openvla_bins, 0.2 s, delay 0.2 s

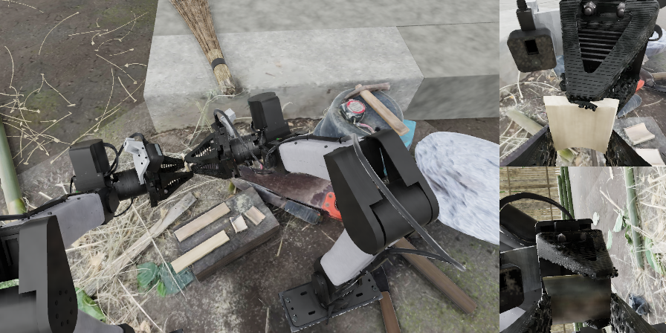R -118 -6 685, -97 26 5, 19 56 81, 39. L -137 6 696, 89 -25 37, 43 73 -53, 32. Camera 795, 0 -56 -83

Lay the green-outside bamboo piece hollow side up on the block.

128 128 128 128 128 129 202 128 128 128 128 128 128 76
